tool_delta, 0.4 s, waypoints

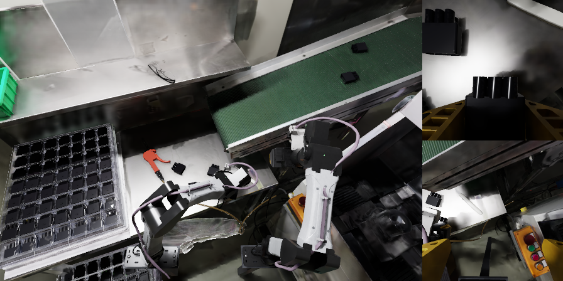R 295 667 393, 1 87 50, 100 -2 2, 94. L 86 929 386, 6 91 42, 96 6 -27, 49. Camera 983, 2 82 57, 100 -2 0

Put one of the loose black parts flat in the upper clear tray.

L473359430503508481458
